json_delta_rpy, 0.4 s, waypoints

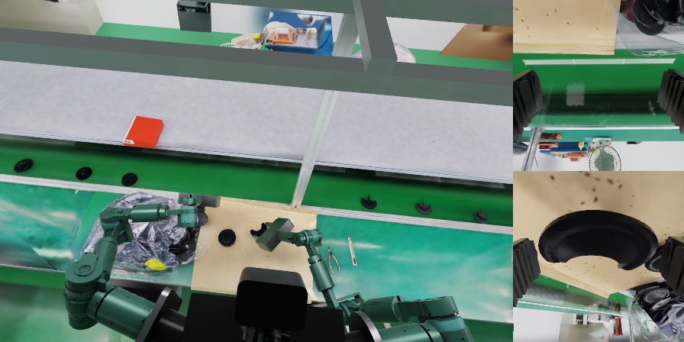R 433 22 91, 38 46 -80, -80 60 -4, 79. L 503 280 212, 50 0 -87, 0 100 0, 80. Camera -87 26 1349, 56 4 -83, 11 -99 3

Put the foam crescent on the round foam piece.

{"right": {"position": {"x": -22.1, "y": 110.7, "z": 4.9}, "rotation": {"roll": 0.0, "pitch": -0.7, "yaw": 8.9}, "grip": 0.80}}
